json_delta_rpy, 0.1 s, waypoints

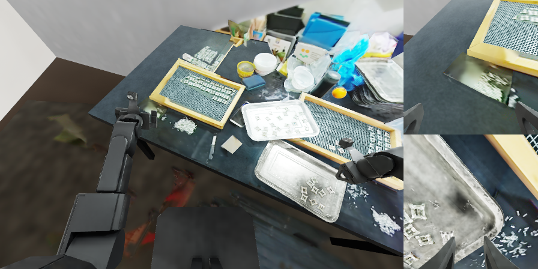R 362 -482 57, 2 -2 -100, 25 -97 2, 30. L 613 273 97, 85 8 -52, 1 -99 -14, 99. Base. Camera 220 24 603, 49 0 -87, 0 -100 0

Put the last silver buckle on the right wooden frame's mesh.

{"right": {"position": {"x": -30.2, "y": 19.3, "z": -16.7}, "rotation": {"roll": 1.1, "pitch": 0.7, "yaw": 0.8}}, "left": {"position": {"x": 0.0, "y": -0.1, "z": -0.6}, "rotation": {"roll": 0.1, "pitch": 0.1, "yaw": -0.1}}}
